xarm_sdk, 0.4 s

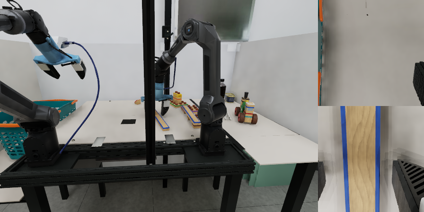R 289 -109 21, 20 4 -98, 18 -98 -1, 59. L 218 273 236, 67 -7 -74, -9 -100 0, 95. Camera -494 -54 318, 95 -8 -31, -9 -100 0
right.set_servo_cartesian([289.3, -108.5, 21.2, -179.5, -11.7, 10.5])
right.set_gripper_position(522)
left.set_servo_cartesian([218.0, 272.5, 235.6, 179.6, -42.2, -5.2])
left.set_gripper_position(844)

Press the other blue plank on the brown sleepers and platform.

right.set_servo_cartesian([288.3, -111.2, 16.5, -179.6, -11.8, 10.4])
right.set_gripper_position(534)
left.set_servo_cartesian([218.0, 272.3, 235.5, 179.5, -42.2, -5.2])
left.set_gripper_position(849)
